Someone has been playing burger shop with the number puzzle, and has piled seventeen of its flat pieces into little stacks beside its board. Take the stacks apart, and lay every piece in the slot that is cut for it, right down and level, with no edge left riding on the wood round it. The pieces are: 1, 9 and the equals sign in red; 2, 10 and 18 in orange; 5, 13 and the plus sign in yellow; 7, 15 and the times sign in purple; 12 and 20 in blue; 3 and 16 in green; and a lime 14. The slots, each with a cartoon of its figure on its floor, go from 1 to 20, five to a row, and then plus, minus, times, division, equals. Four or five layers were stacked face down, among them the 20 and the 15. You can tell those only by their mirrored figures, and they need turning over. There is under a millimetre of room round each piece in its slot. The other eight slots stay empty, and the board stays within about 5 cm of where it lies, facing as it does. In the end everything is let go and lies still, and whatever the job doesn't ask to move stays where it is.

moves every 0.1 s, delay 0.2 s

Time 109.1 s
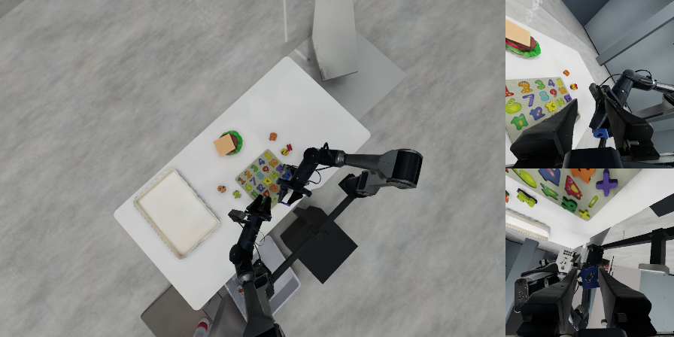C582 R530697248459552425591521465032 L508685257539526588559419499049

R511521499511490493500 L459510520494487511500
R510521500512490493500 L457510519494486511500
R509520501512491493500 L459510517494487510500
R509521503513491493500 L458511516493486510500
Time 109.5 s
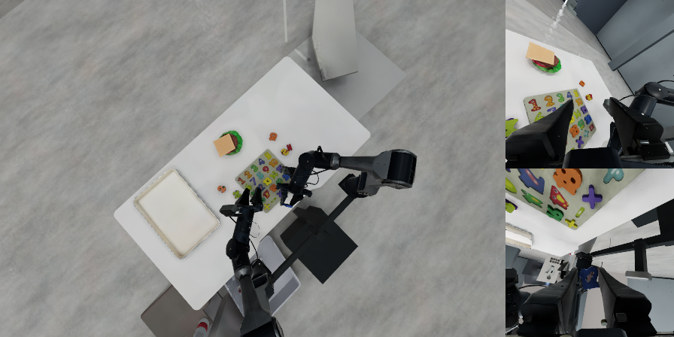C582 R533703246473563427596515478032 L497688264523534591568427510059

R509521505514491494500 L456511515492485510500
R507519505513492495500 L459510513492487509500
R506519507514491495500 L458511511490486509500
R505520509515491495500 L456512510489486509500
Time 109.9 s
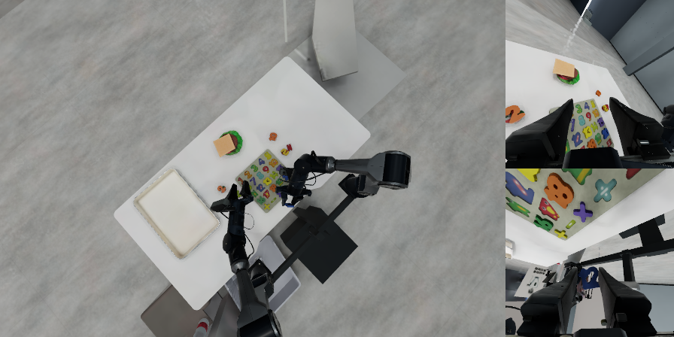C582 R536709246486573433599510491032 L484690270505541591573436525059

R504517509514492496500 L461512507490488507500
R503517511515492497500 L460513505489487507500
R501518512517491497500 L458514504487486507500
R501515511514493498500 L465512502488488505500
